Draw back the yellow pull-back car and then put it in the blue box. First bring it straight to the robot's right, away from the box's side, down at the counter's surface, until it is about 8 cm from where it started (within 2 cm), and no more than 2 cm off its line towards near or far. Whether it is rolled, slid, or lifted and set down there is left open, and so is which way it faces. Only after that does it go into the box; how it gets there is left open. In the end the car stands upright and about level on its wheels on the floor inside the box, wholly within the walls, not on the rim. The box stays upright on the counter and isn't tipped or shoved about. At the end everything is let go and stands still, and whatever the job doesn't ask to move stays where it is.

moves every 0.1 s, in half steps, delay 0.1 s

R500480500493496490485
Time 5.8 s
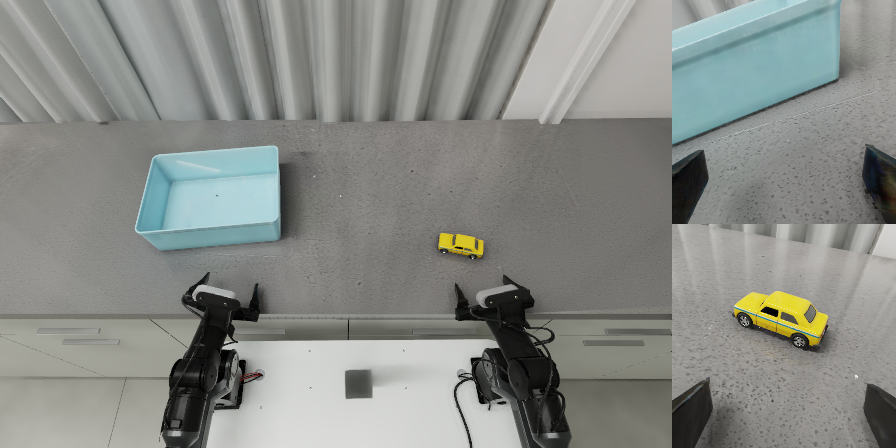C557 R574688334491536593599490514100 L438686338509530595594528482099

R499460503486494480485
R498428508477484463492
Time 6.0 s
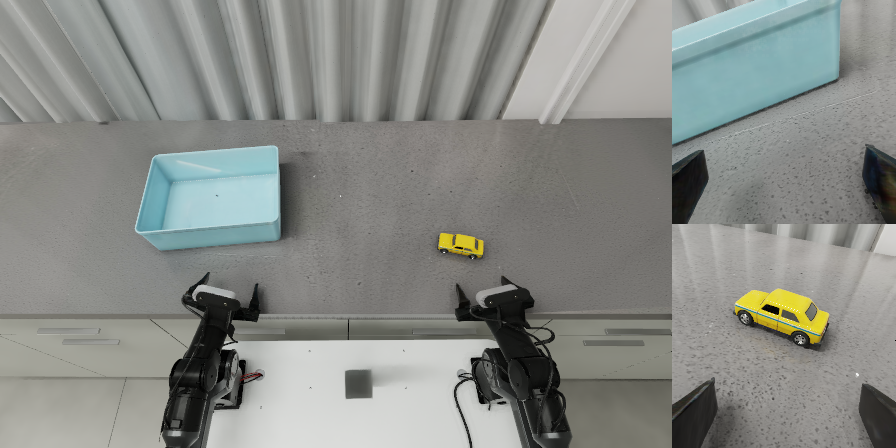C557 R573688334490539592598489515090 L438686338509530595594528482099

R500402517474476448500
R499402530468470442500
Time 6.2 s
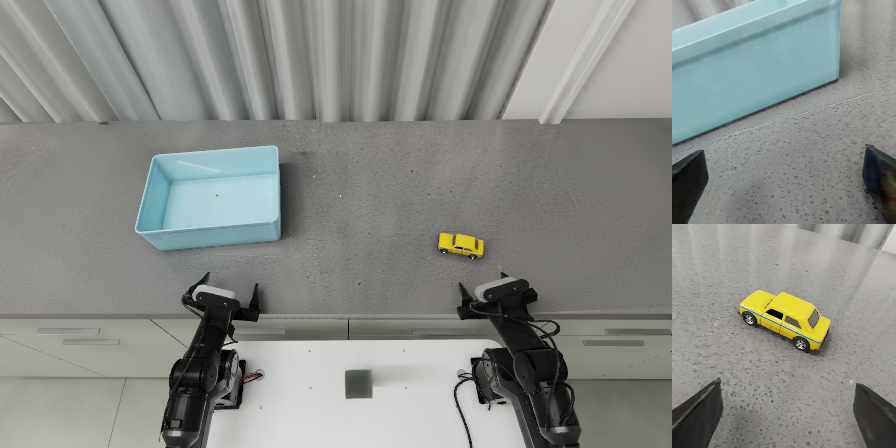C557 R573683334490546588596481521086 L438686338509530595594528482099

R498414543462464441500
R497438556457460444500
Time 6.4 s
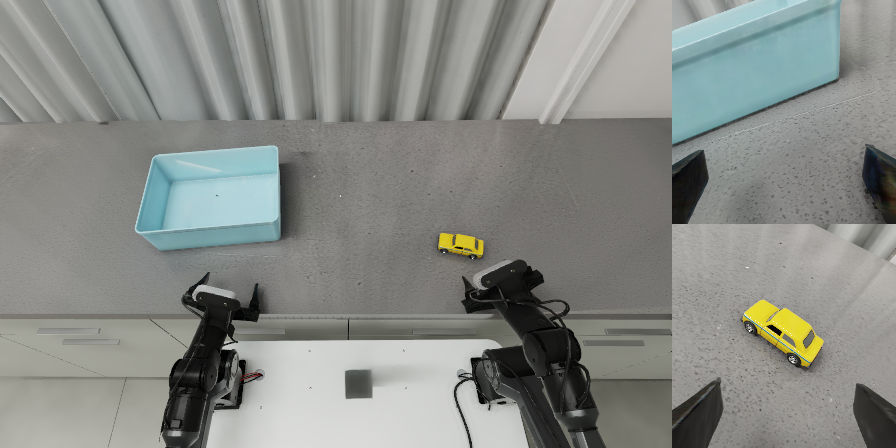C557 R573675336491556582590469531086 L438686338509530595594528482099

R494456562453456449500
R489478568452454458500
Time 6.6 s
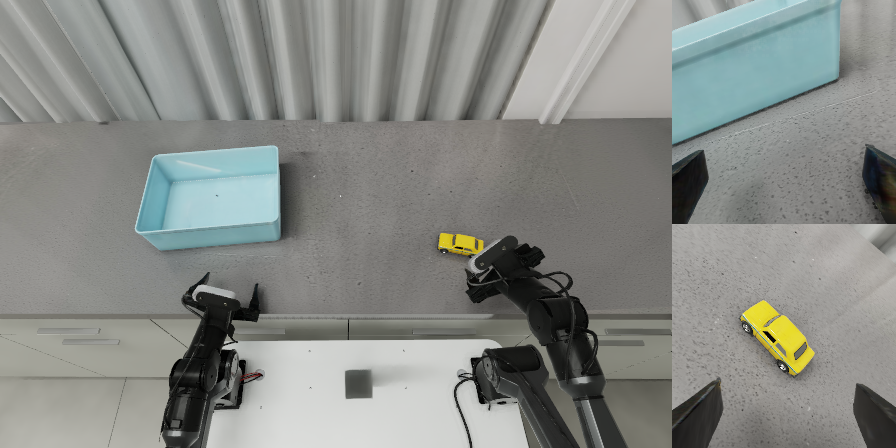C557 R573670340492567573580461545086 L438686338509530595594528482099

R488492571450454462500
R489514568449452465500
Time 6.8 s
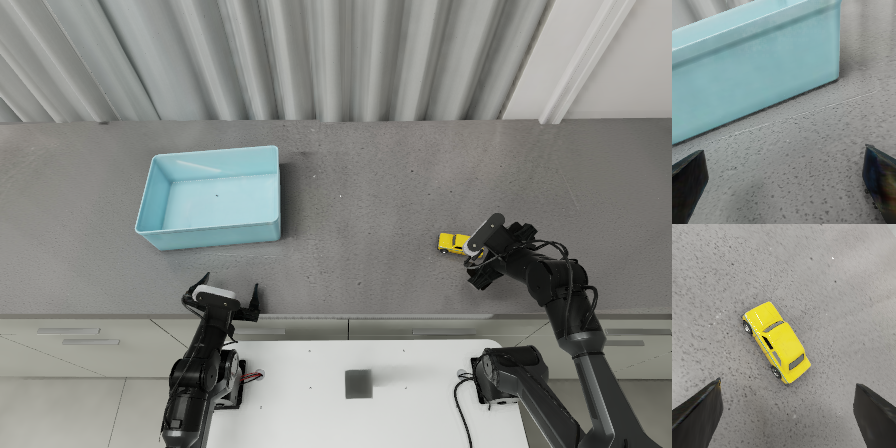C557 R572668345491578562569460560086 L438686338509530595594528482099

R490528563447448466500
R493542546446450471500
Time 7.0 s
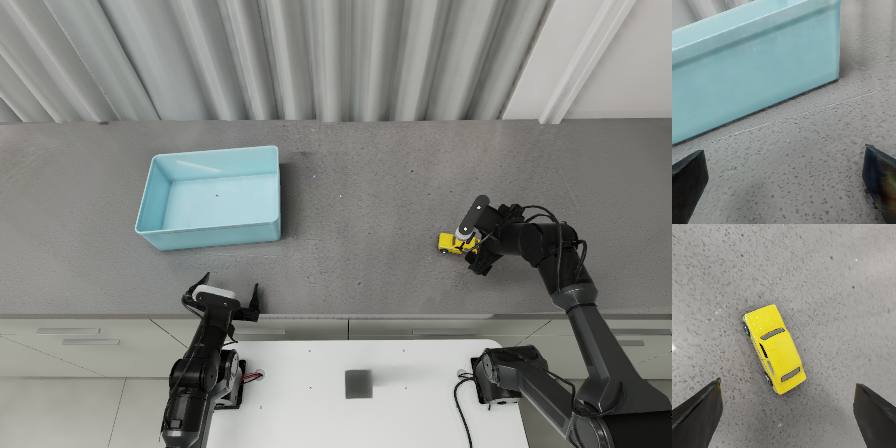C557 R570669352491587549557464574086 L438686338509530595594528482099

R497552534447452476500
R499546516454460483500
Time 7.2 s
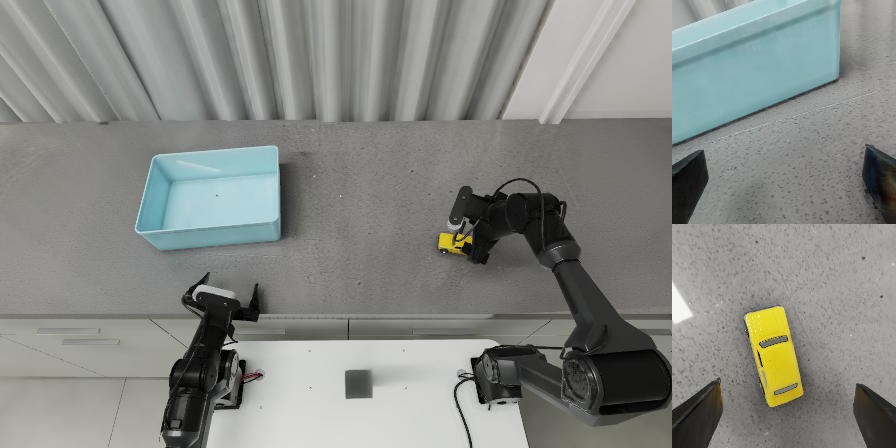C557 R570674357493594534544473585086 L438686338509530595594528482099

R501540504461468485500
R500522493474480491500
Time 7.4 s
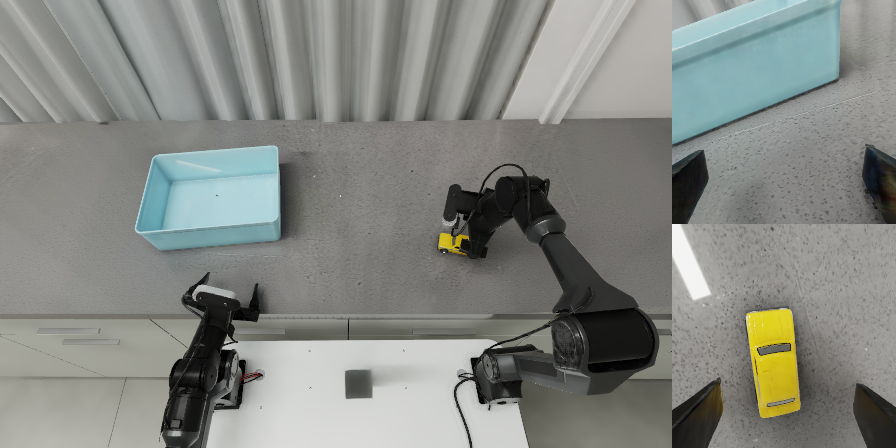C557 R569678359494597522534482592086 L438686338509530595594528482099

R503506486487488495500
R503494483493494497500
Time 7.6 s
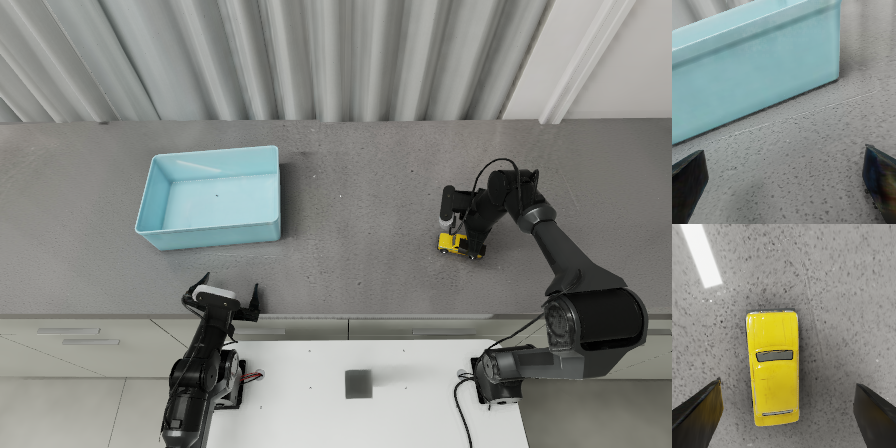C557 R569681360495599516530487594086 L438686338509530595594528482099

R502490482493494497500
R504490481494496499500
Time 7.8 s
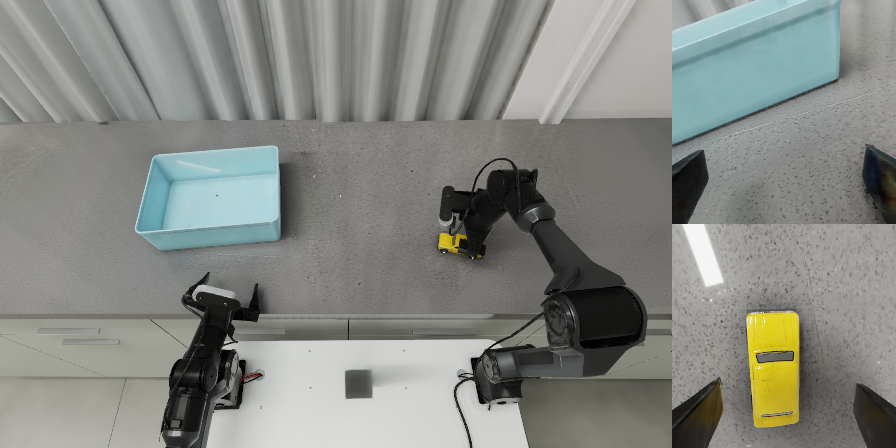C557 R569681360495599515529487595086 L438686338509530595594528482099

R504490481494496499500
R503492483
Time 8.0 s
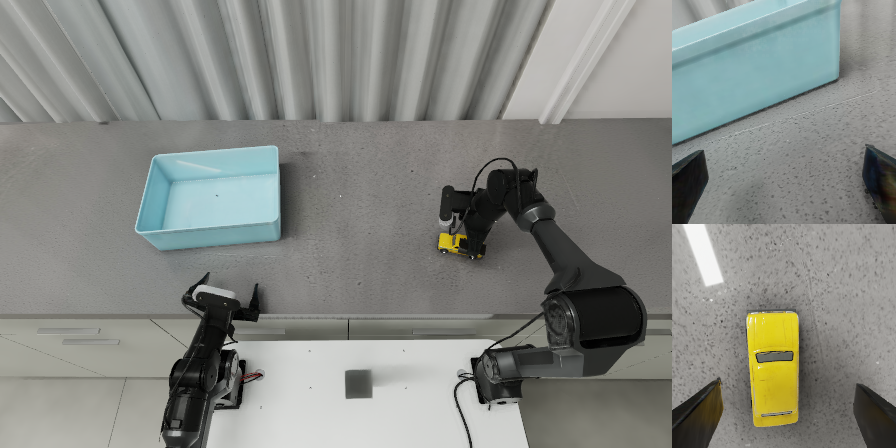C557 R569681360495599515528487595086 L438686338509530595594528482099

R503492491
R502492496
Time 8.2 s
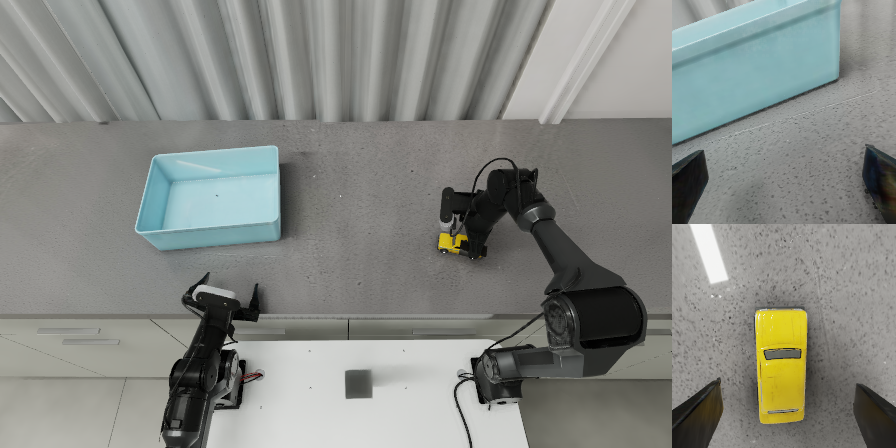C557 R569681359495599513527489596086 L438686338509530595594528482099

R503494498
R502496499
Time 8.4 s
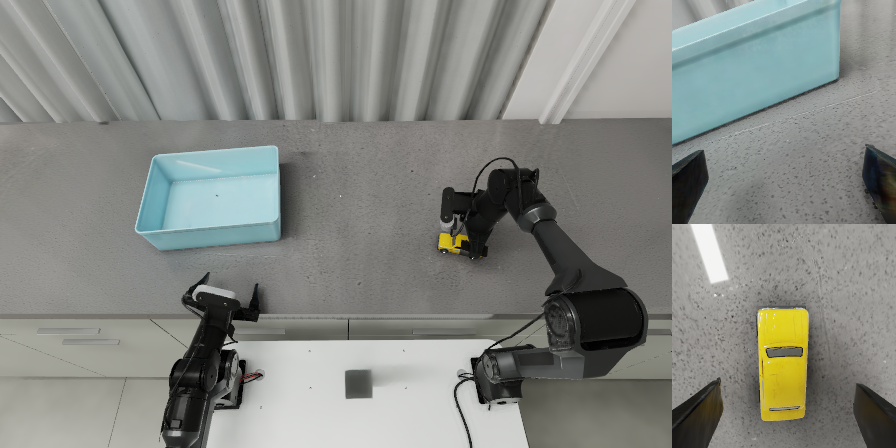C557 R569680359495599513527489596086 L438686338509530595594528482099

hold
hold
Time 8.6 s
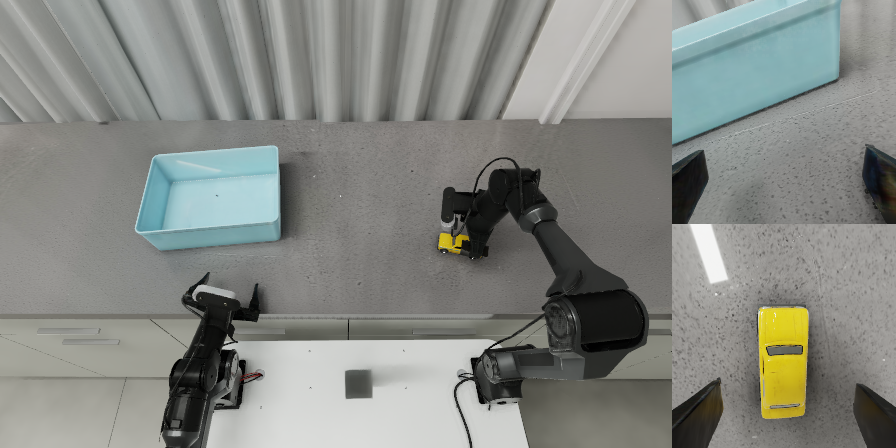C557 R569680358495599513527489596086 L438686338509530595594528482099

hold
R503522501491500497486
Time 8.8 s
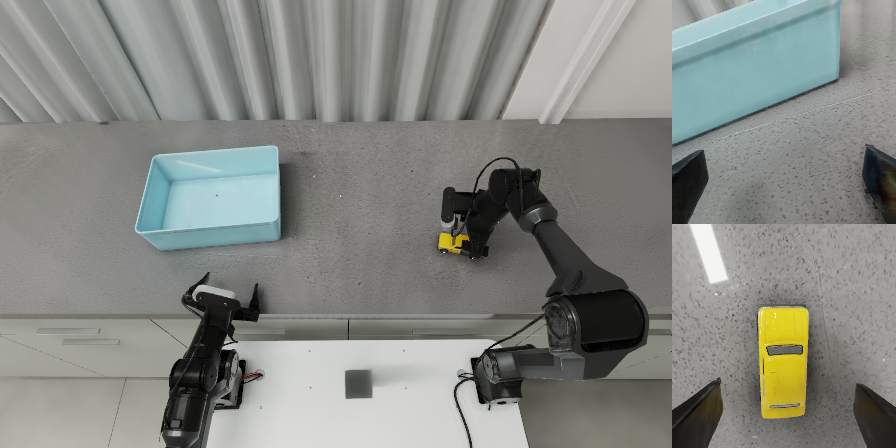C557 R569680358495599513527489596086 L438686338509530595594528482099

R506544501483500492486
R506564501474500491493
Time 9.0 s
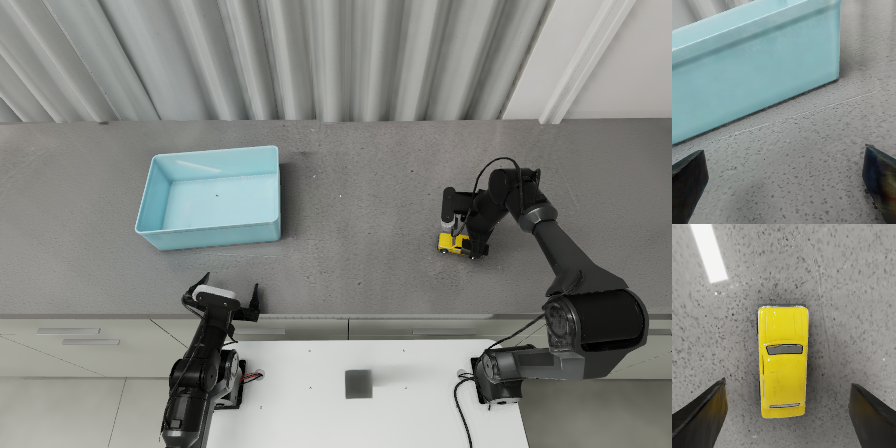C557 R570681358496599512527489596076 L438686338509530595594528482099

R506574501470500491500
R502562499478500496500
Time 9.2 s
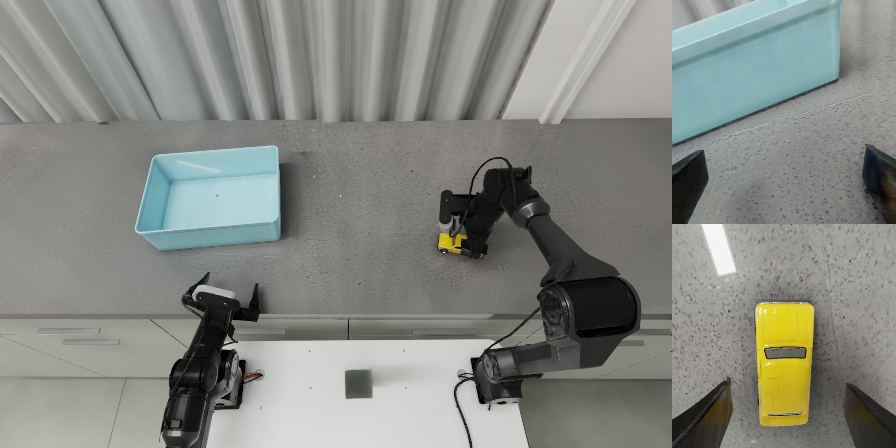C557 R570685359498600505527495596073 L438686338509530595594528482099

R502548499488500496500
R499530498
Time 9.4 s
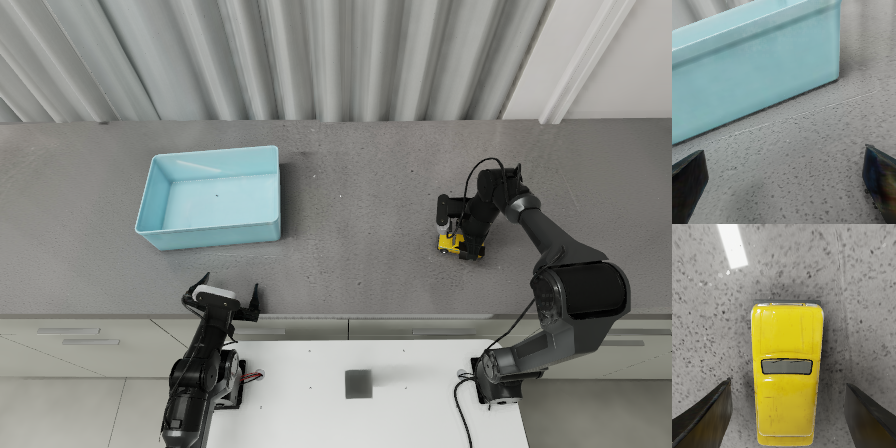C557 R571690359499600499527501596073 L438686338509530595594528482099

R499520496
R498516494
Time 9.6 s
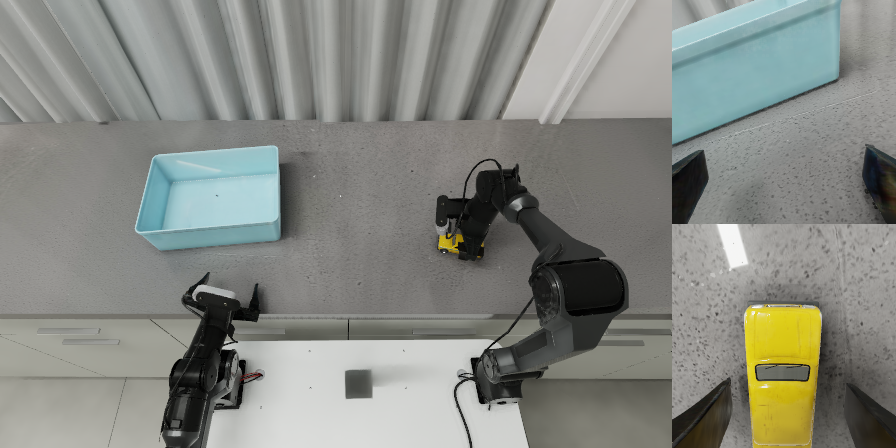C557 R571691359500600500527500596073 L438686338509530595594528482099

R499514491
R499514491
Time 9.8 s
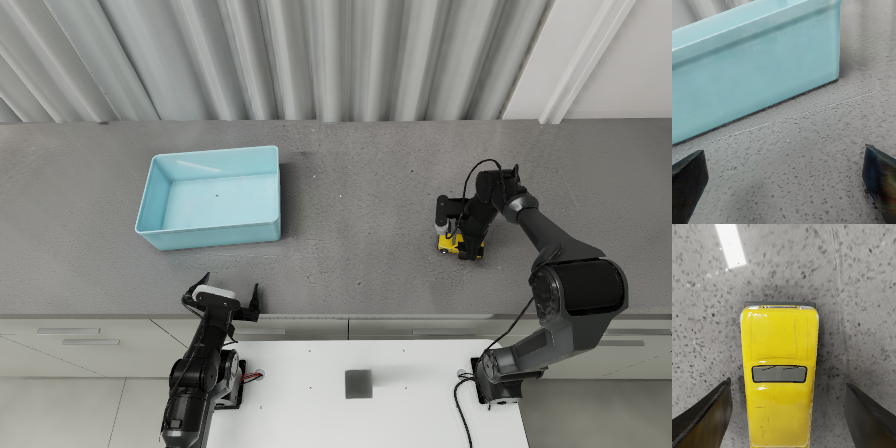C557 R571691360500600500527500596073 L438686338509530595594528482099

R499514491
R498512494
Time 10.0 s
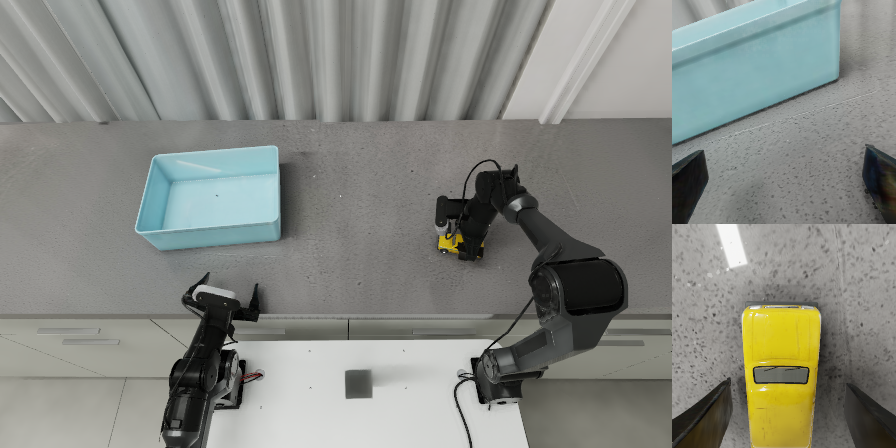C557 R571692359500600499527501596073 L438686338509530595594528482099

R498508497
hold
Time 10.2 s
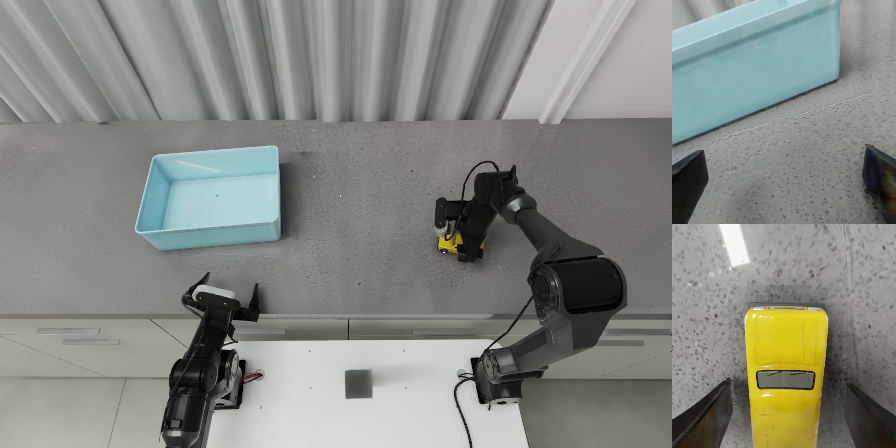C557 R571693359500600498527502596073 L438686338509530595594528482099

hold
hold
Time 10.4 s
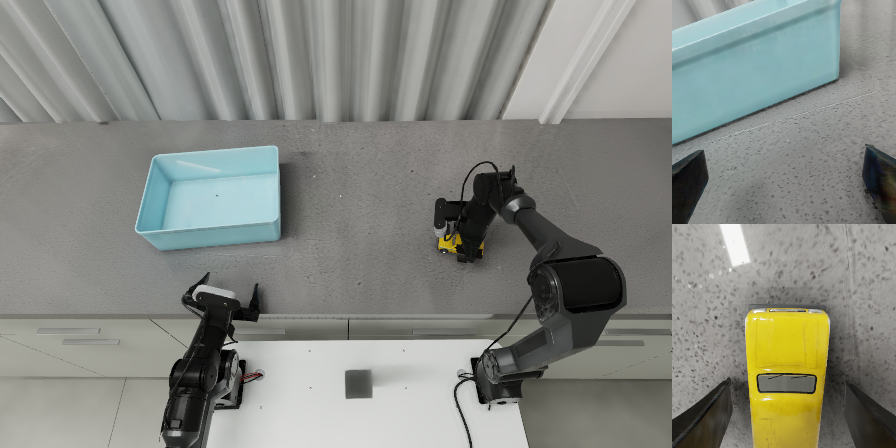C557 R571693359500600498527502596073 L438686338509530595594528482099

hold
R500500500500500500460
R500500500500500500460
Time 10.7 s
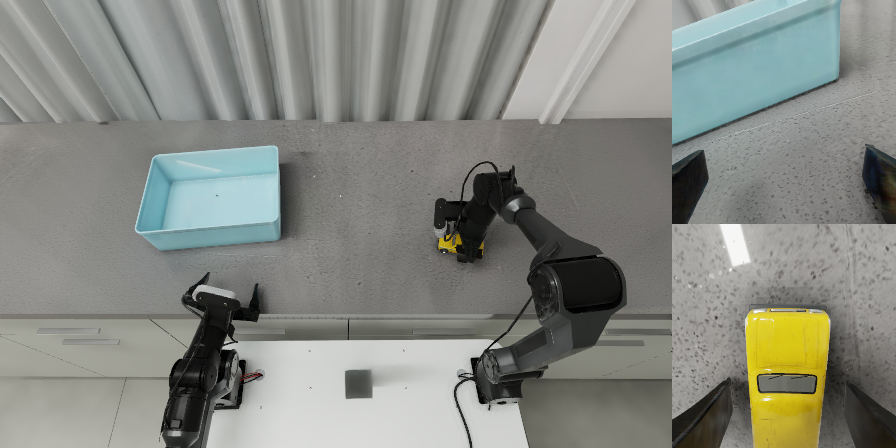C557 R571693359500600498527502596066 L438686338509530595594528482099

R500500500500500500460
R500500500500500500460
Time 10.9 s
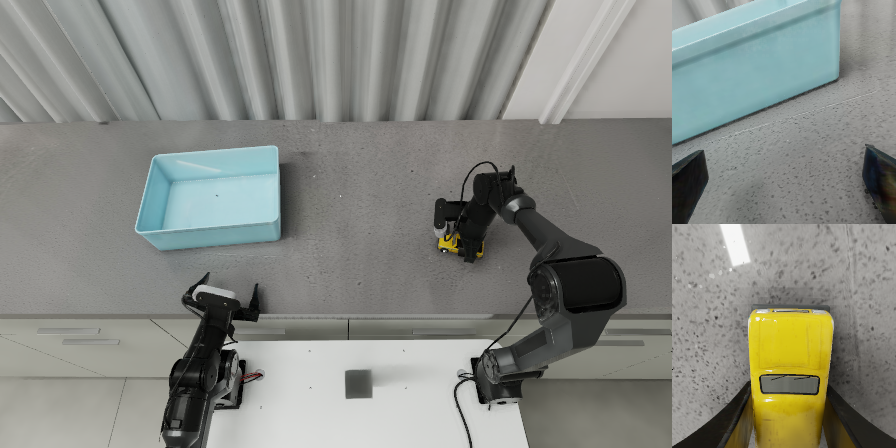C557 R571693359500600498527502596041 L438686338509530595594528482099

R500500500498500501460
R500498500500500500460
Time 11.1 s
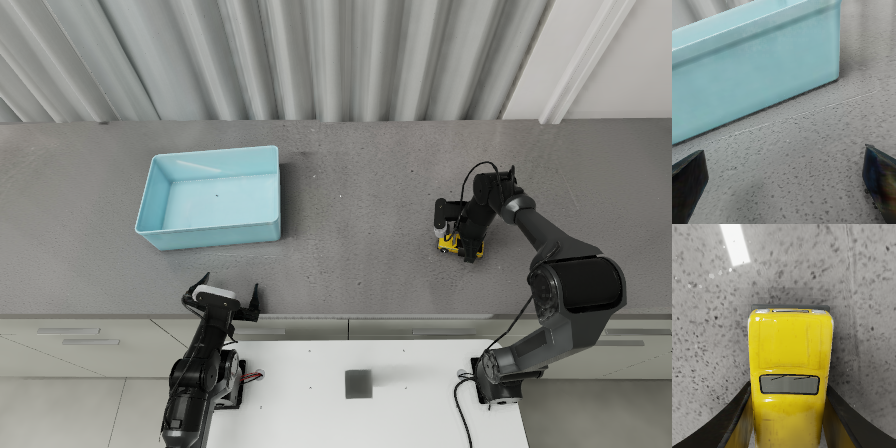C557 R571693359500600498527502596041 L438686338509530595594528482099

R514488500501496502490
R529476500503492501490
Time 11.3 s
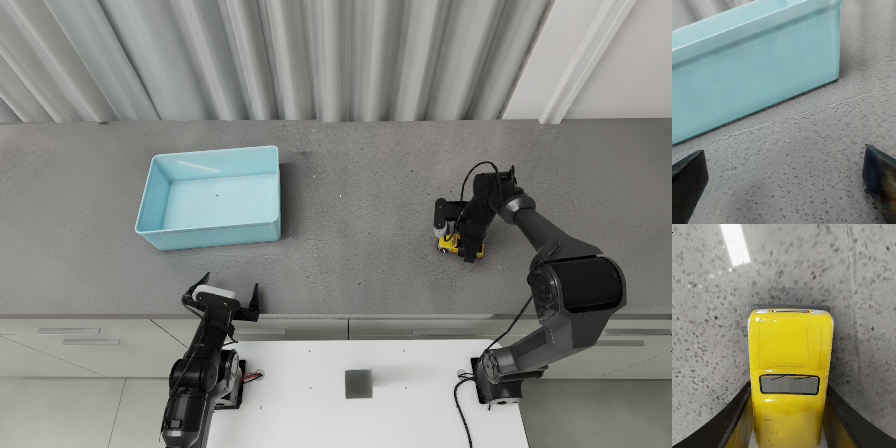C557 R571693359500600498527502596041 L438686338509530595594528482099

R555478499503480501490
R572478502504470502490
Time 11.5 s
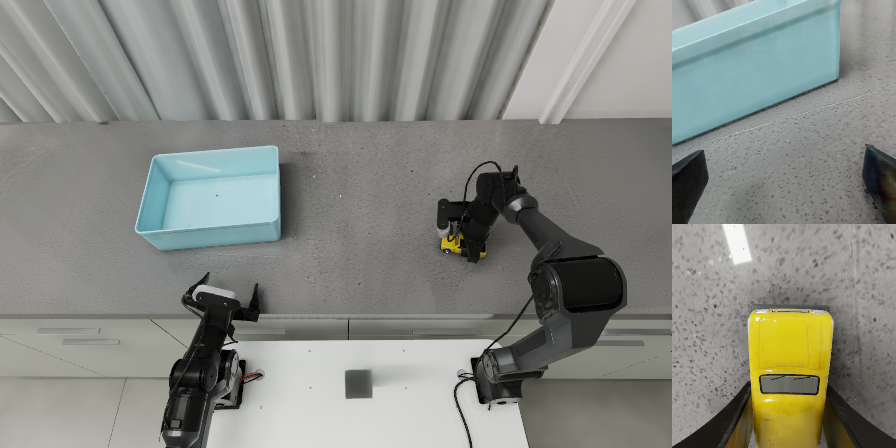C557 R573693358500600497524503597041 L438686338509530595594528482099

R579480502506464501490
R576482501504462499490
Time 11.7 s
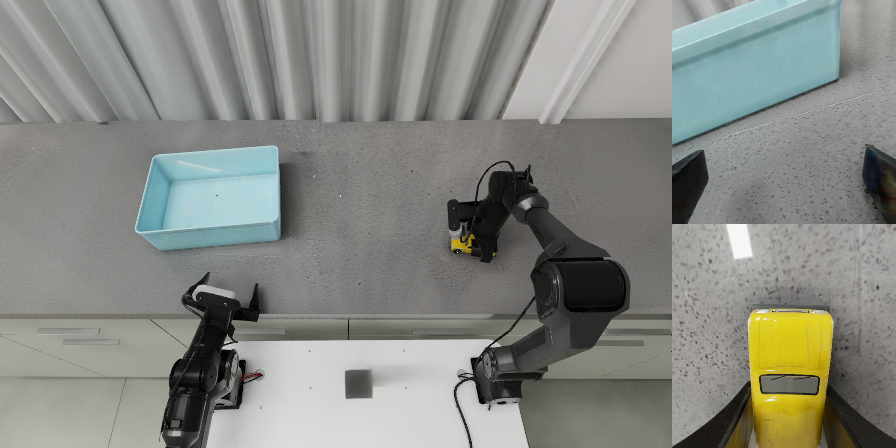C557 R580692358500600498517502599041 L438686338509530595594528482099

R562484502504468499490
R550486502503474501490
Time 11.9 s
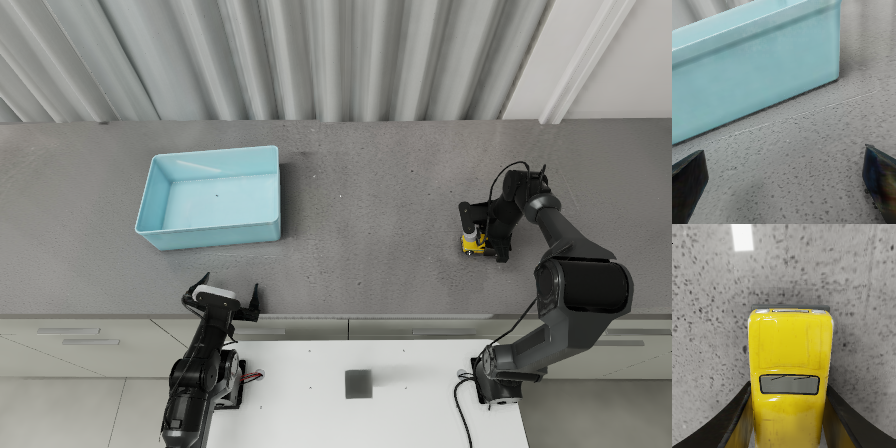C557 R586692358500600498507502600041 L438686338509530595594528482099

R530500501501484502490
R516512501498492501490
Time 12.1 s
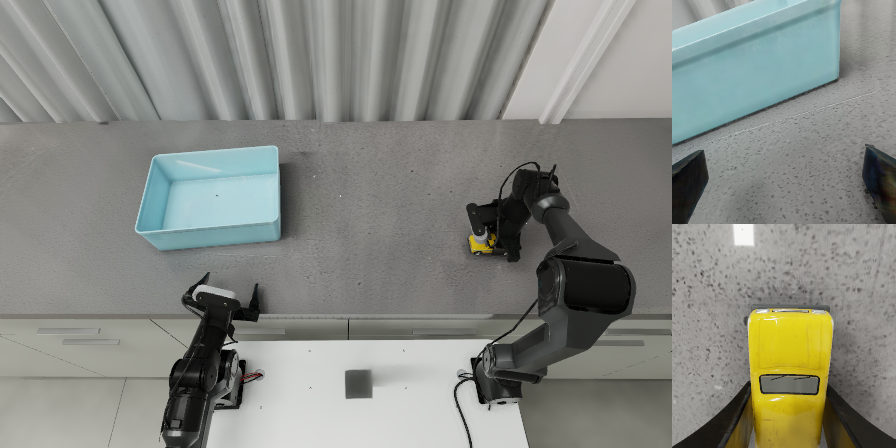C557 R589692358500600499500501600041 L438686338509530595594528482099

R506512501
R501506502
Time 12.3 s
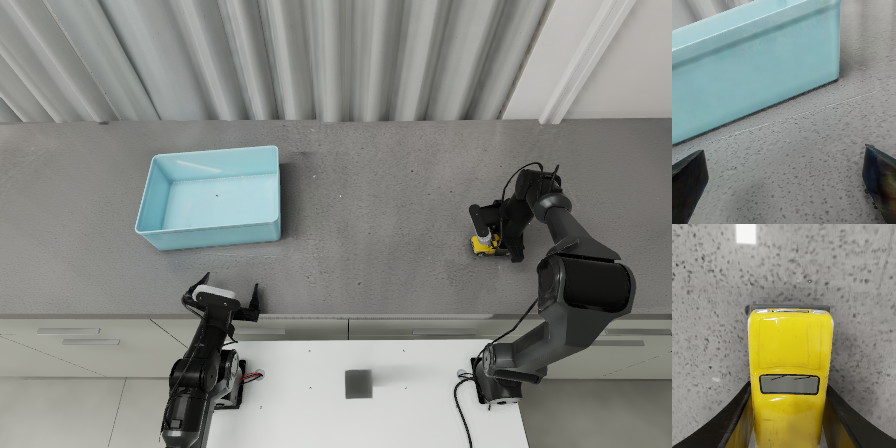C557 R590693358500600498498502600041 L438686338509530595594528482099

hold
hold
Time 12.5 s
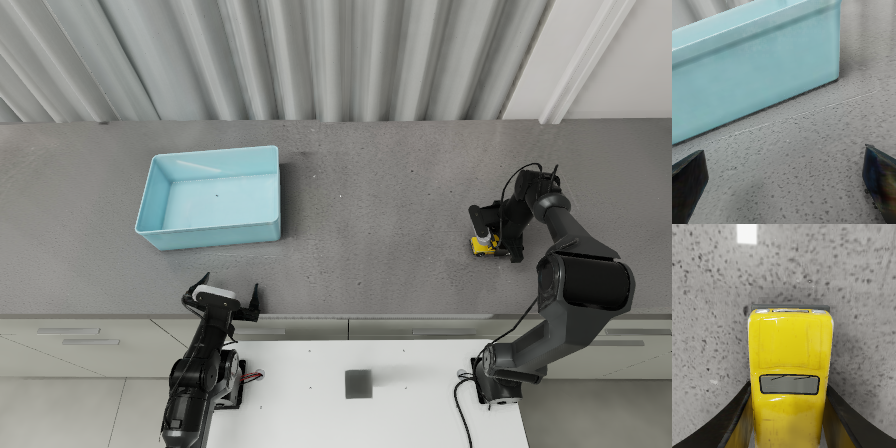C557 R590693359500600498498502600041 L438686338509530595594528482099

R498484501507498500490
R493468500513496498490
R481448501519498499490
R470434499523500499490
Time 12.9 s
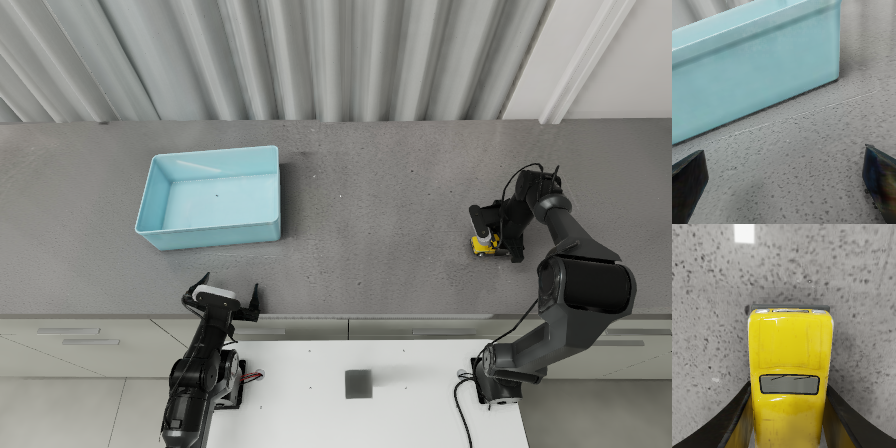C557 R590691358500600501498499600041 L438686338509530595594528482099

R467436498522502500490
R468444495517504500490
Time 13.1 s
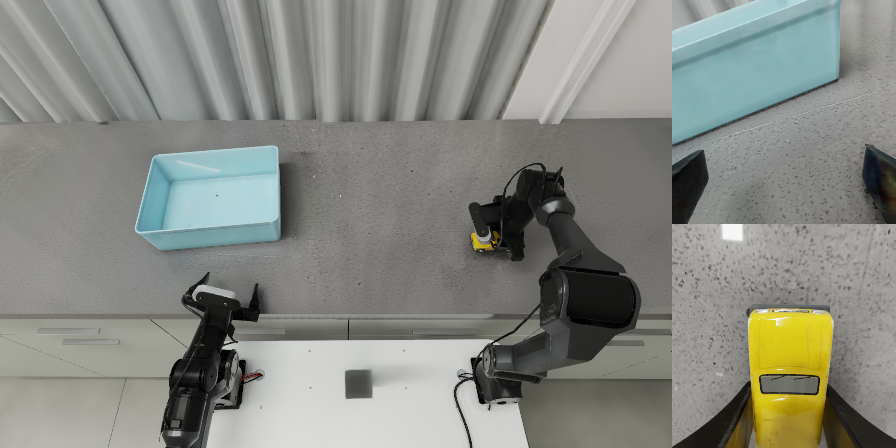C557 R588687359501600507497493600041 L438686338509530595594528482099

R478462496510502500490
R487476499507502500490
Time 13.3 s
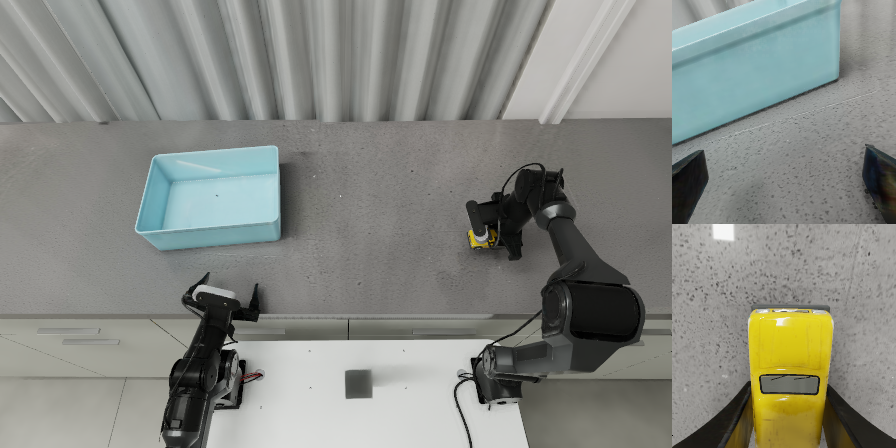C557 R586683358502599511497489599041 L438686338509530595594528482099

R494484502
R496486505
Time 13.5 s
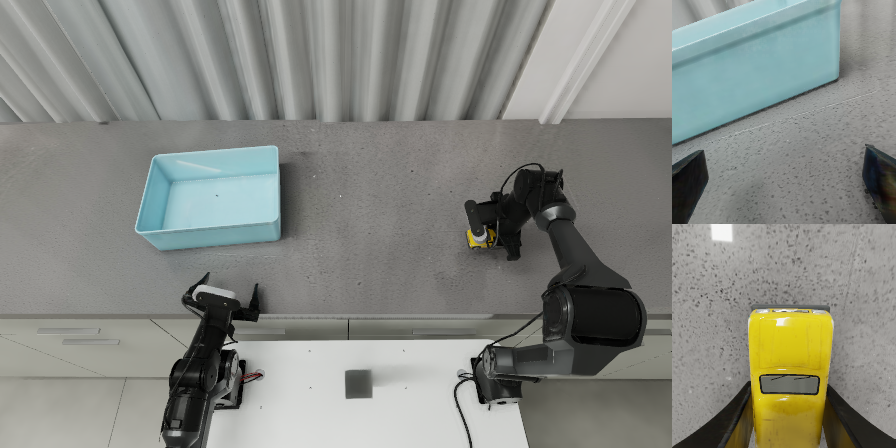C557 R585683358502599511498489599041 L438686338509530595594528482099

R498486504
R498486504
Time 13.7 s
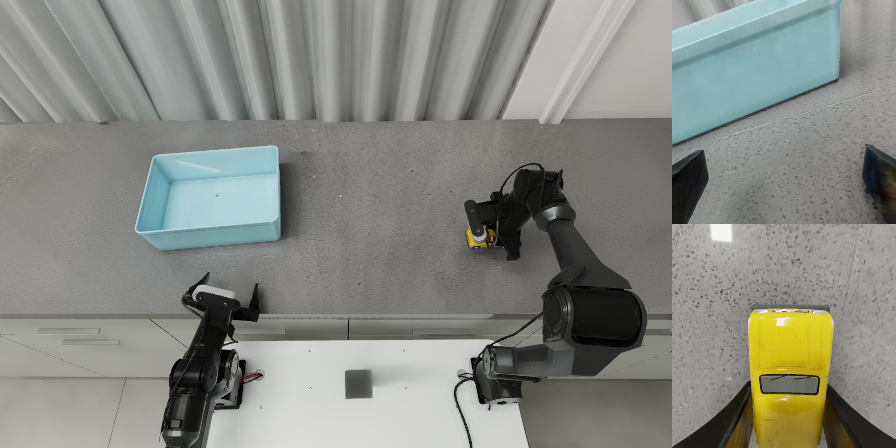C557 R585683358502599511498489599041 L438686338509530595594528482099

R498488504
R498492504
